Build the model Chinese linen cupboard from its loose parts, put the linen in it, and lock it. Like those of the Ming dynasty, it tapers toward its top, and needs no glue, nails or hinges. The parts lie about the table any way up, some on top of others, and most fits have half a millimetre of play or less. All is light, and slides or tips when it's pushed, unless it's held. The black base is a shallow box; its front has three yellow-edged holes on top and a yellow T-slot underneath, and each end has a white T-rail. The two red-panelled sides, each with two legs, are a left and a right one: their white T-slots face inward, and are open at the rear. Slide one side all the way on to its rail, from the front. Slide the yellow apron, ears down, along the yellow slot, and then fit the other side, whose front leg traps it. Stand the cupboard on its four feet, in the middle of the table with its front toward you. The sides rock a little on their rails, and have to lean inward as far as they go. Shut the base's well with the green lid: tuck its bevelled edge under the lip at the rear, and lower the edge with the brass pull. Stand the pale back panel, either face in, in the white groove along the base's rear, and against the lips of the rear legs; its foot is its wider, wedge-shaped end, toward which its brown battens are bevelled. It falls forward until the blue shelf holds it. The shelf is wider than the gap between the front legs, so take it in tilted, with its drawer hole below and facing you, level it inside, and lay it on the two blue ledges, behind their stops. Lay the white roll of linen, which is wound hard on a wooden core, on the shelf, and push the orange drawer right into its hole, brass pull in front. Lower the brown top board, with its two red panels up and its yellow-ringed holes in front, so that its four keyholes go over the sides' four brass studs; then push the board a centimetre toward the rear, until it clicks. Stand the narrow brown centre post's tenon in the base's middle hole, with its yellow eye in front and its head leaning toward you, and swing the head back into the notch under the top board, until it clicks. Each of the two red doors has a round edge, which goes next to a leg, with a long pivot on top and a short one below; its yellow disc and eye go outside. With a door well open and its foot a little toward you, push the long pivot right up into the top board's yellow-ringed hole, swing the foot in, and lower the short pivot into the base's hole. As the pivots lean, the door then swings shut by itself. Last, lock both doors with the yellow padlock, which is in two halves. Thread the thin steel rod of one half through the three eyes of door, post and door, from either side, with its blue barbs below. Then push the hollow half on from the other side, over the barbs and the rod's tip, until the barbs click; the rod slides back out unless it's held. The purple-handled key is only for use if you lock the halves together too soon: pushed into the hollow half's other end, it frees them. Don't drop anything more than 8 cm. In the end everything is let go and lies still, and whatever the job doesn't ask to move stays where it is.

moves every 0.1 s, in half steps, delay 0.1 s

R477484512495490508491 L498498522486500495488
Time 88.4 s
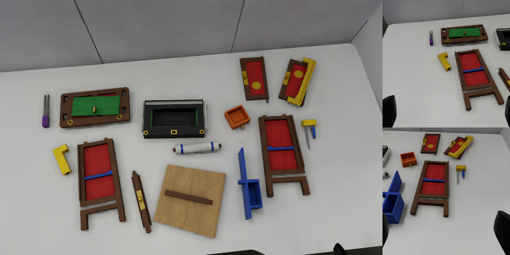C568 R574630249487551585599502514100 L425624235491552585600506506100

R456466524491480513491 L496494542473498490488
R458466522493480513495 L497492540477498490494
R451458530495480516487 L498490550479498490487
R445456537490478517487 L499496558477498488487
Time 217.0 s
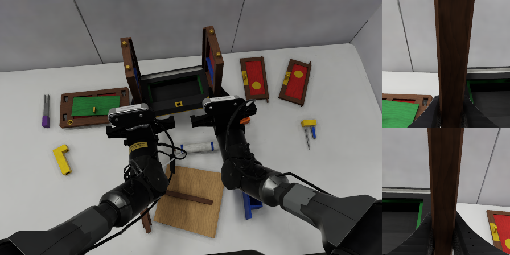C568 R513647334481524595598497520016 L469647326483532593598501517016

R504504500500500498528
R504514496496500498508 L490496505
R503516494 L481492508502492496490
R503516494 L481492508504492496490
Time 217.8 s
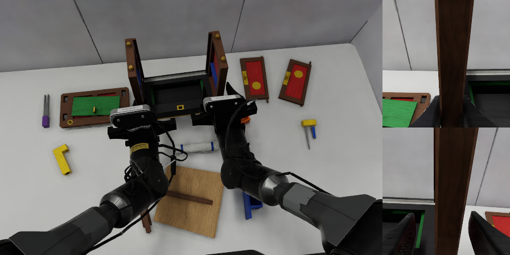C568 R513646334482523596598497519049 L469648326484533593599502516016

hold
hold
hold
hold
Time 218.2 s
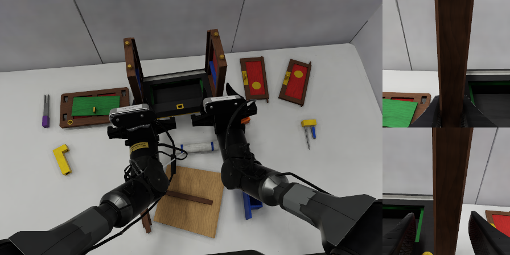C568 R513647334482524595598497519049 L469647326484533593599501517016

hold
R501500494498500500491
R503502488496502500491
R503504484494502499494
R502498482494502499500
R497492486
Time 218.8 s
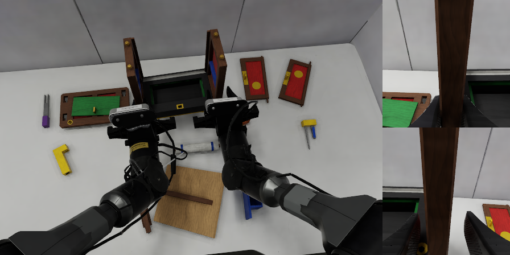C568 R515649333484527595598498517041 L469647326484533593599501517016

R495490492
R494490496
R494488496
R494488496
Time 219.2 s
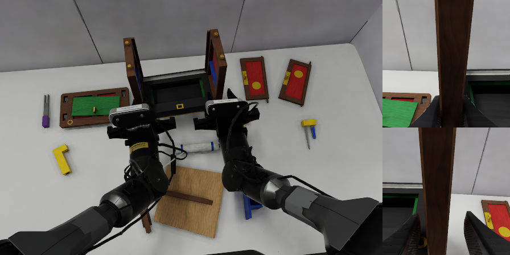C568 R515649332485529595599498517041 L469647326484533593599501517016

R492488497
R494490497
R496494498
R498496500
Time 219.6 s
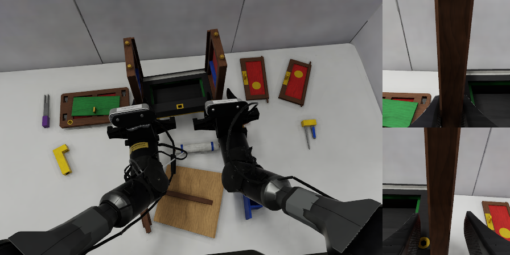C568 R515648331484528595598498517041 L469647326484533593599501517016

hold
hold
R498500500500500500460
R500500500500500502460
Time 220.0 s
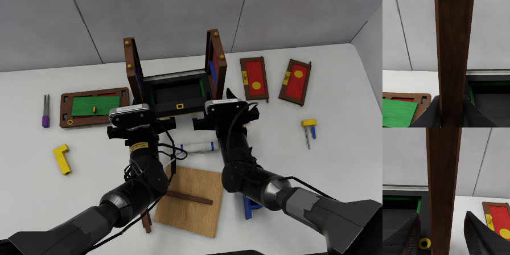C568 R515648331484528595598498517041 L469647326484533593599501517016

R500500500500500500475
R502500502500502500486
R502500502500502500486
R502500502500502500486
hold
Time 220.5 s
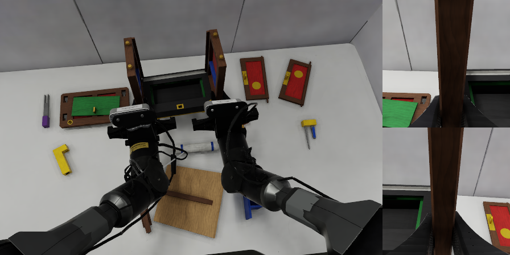C568 R514648331484528595598498518016 L469647326484533593599501517016

hold
hold
hold
R501498512506498501490
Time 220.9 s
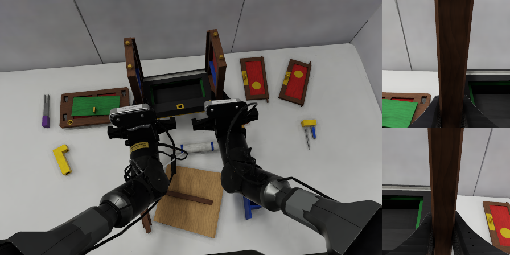C568 R514648331484528595598498517016 L469647326484533593599501517016

R502496524508498501490
R498494528512494501490
R495492530512494499490
R499490530512494499490 L506504499
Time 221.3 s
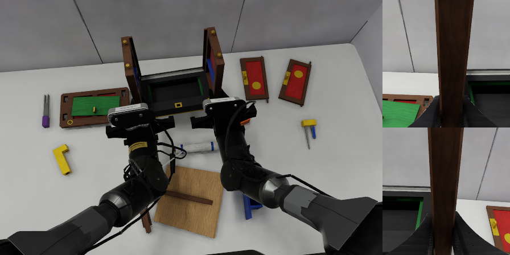C568 R513648333481526595598498520016 L468646326482532593598502518016

R501490530512494497490 L510506497
R502490528510496497490 L512506497
R502492524508496497490 L514508495
R502490522506498497490 L514506495
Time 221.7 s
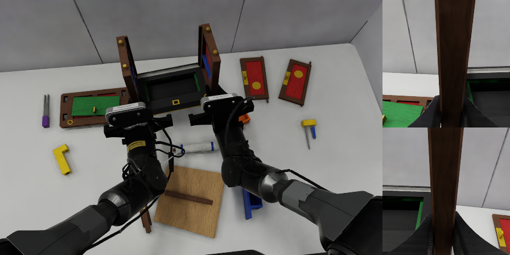C568 R511647335477523595597497524016 L467646327481531593598502520016

R502490522 L514506495
R504492518 L514506495
R501492512 L510506497
R504492502502502500490 L508504497
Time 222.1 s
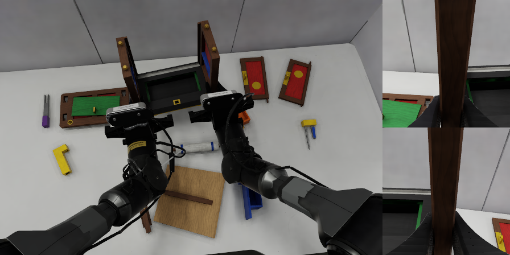C568 R511647337477522595597496524016 L468646327482532593598500519016

R504494494500504502490 L508504497
R507494491 L508504499
R505492490500504502490 L506502499
R505494490498504502490
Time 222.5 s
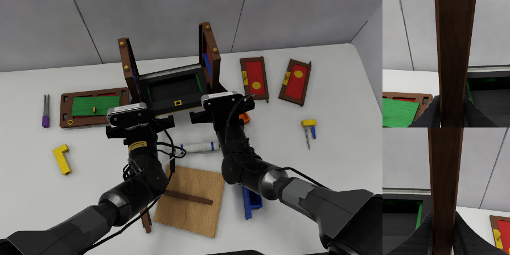C568 R512647336479524595597496523016 L468647326483533593598500518016

R505496488498506502490
R505498486496506502490
R505500488
R503498492 L496498502
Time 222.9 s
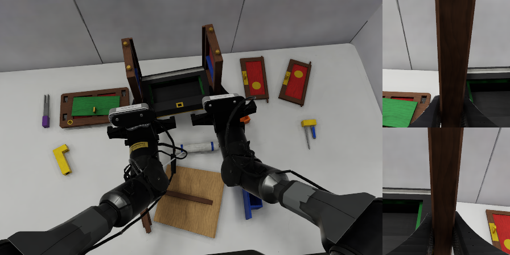C568 R513648335482526595598496520016 L469647326484533593599501517016

R500496496 L496498502
R498496496 L494498501
R498496496 L494498501
R498496498 L494498501
R498494498 L494498501
R498496498 L496498502
R498496498 L494498501
R498496498 L494498501
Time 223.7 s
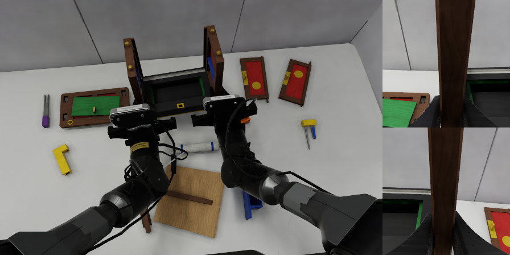C568 R514648334483526595598496519016 L470647326484533593599501516016

R498496498 L494498501
R498496500 L494500501
L496500502
L496500502
L496500500
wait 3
R498500500500500500525
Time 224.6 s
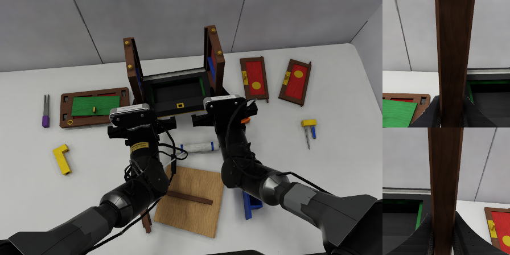C568 R514648334482526595598497519016 L469647326484533593599501517016

R498500500500500500525
R500500500500500500520
hold
hold
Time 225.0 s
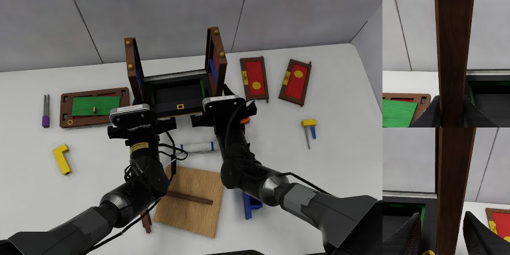C568 R513647334482526595598497520039 L469647326484533593599502516016

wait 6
R503496484
R507490470500502500500
R512486449 L500520504500502500490
R514486433 L499542506500504502490
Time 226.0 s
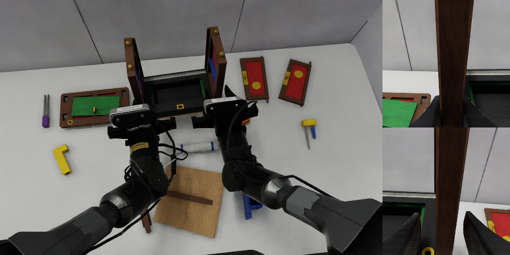C568 R514646331482525595598497519040 L469647326484533593599501517016

R525470440503498506500 L499554506500506504490
R534452451509496513500 L501558506499506508490
R529456468509496513500 L504542504499506506490
R531446485513494517500 L504530504501506506490
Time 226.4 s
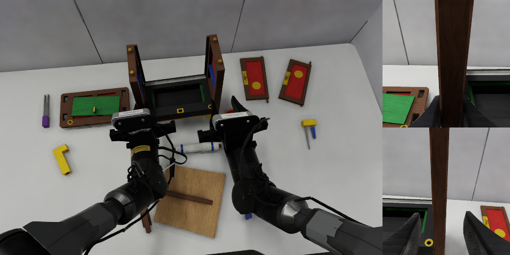C568 R516641323480523595598499520040 L469653327485533593599501515016

R535436493514492521500 L501524506504504504490
R534440497514492521500 L497520506504504504490
R535436495516490523500 L498516504
R539434491516486523500 L496510502
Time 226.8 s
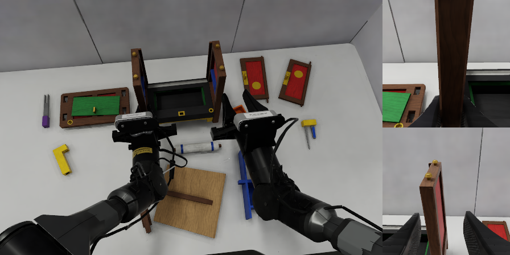C568 R522629321474511596596509525040 L470658327487532594599502513016

R535440489514486521500 L498506502
R536438483514484521500 L498506502
R538438475514482521500 L496506502
R536446475512484519500 L496506502
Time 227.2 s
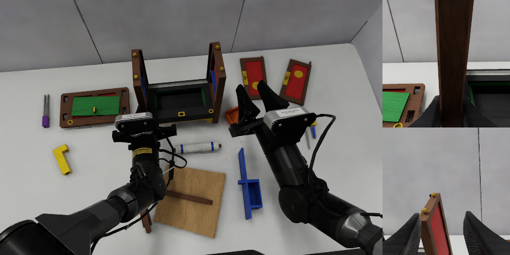C568 R527619320467500594593518532040 L470658327488532594599502512016

R537450465510482519500 L498504500
R540452455508478519500
R534462459505480514500
R531470448503480514500
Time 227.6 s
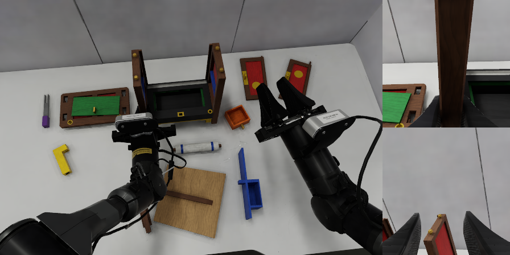C568 R535608314458488590586527544040 L470659327487532594599503512016

R532478436501478512500
R527488446497482508500
R523498440494482505500
R524506432492482503500
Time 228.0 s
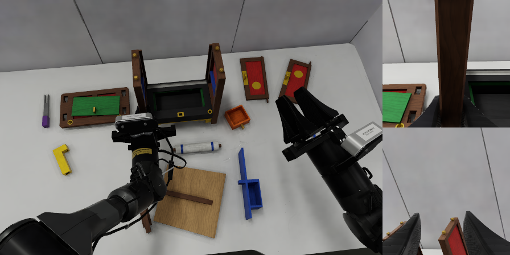C568 R540603305449483584578532553040 L469659327487532594599504512016

R521514440490484501500
R515528441486486501500
R513532443484488499500
R513534445484490499500
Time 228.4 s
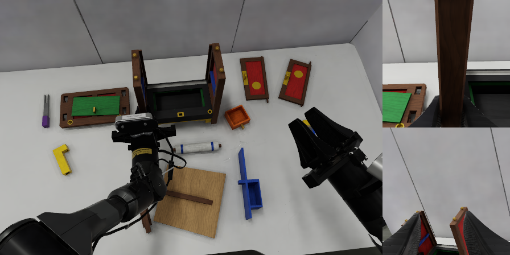C568 R544603295442486580573535559040 L469659327487532594599504512016

R510530457488492499500
R505530466488496499500
R504526472490498499500
R504526478490498499500
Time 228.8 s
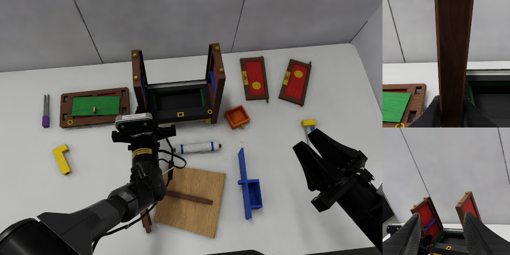C568 R545607287438490578570538560040 L469659327487532594599504512016

R507528485488500497500
R505526486490500497500
R505522486490500497500
R507524489490500497500
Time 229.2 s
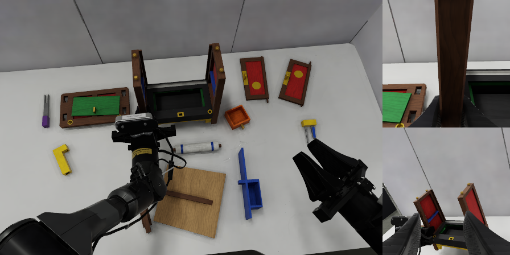C568 R545609284437494577570539560040 L469659327487532594599504512016

R507524489490502499500
R505520492492502499500
R504514496
R506512501
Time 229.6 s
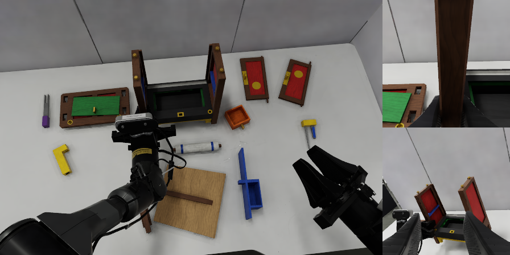C568 R545611282436496577570540560040 L470659327487532594599504512016

R506512503
R506512503
R504510502
R504508502
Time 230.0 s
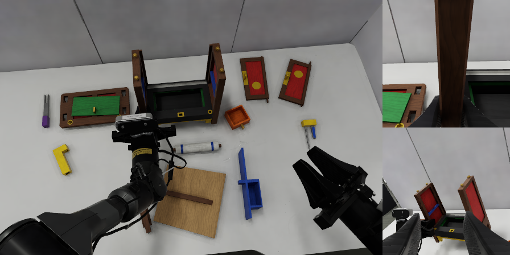C568 R545611282436497577570540559040 L470659327487532594599504512016

R504506502
R502504502
hold
hold
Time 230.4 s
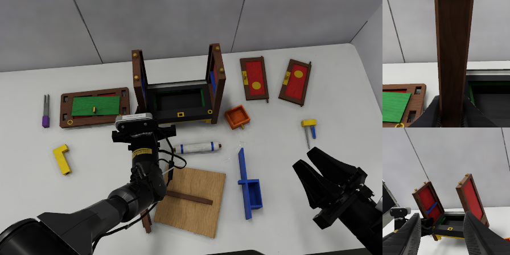C568 R546612282437498578571540558040 L470659327487532594599504512016

hold
L506504501
L512506501502502500490
L510510501
L508512503504500500490
L500510504
L494508505504496498490
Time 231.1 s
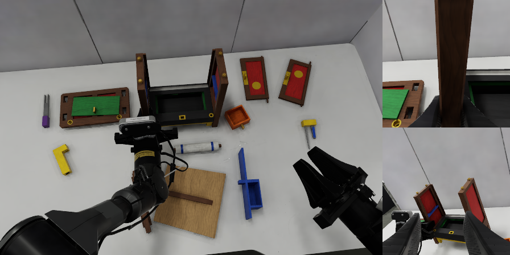C568 R546612282437498578571540558040 L471661327488531594599505511016

L493504507
L492506505
L490510503500498500490
L490510503
